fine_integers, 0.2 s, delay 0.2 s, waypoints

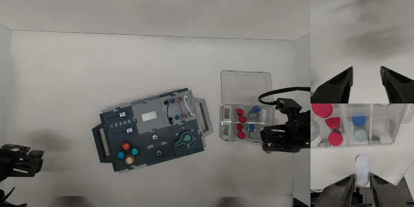R 294 -373 111, -50 2 -86, -7 -100 2, 22. L 280 379 113, 0 1 -100, 26 97 1, 39. Camera 420 9 631, 3 -2 -100, 1 -100 2
29354,-37278,11097,30266,-1214,-8181,2239,28030,37924,11308,-4045,-31124,-143,3940

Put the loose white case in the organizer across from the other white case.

31709,-40352,10693,30158,-854,-8875,1116,28116,37928,11303,-4048,-31130,-139,3970
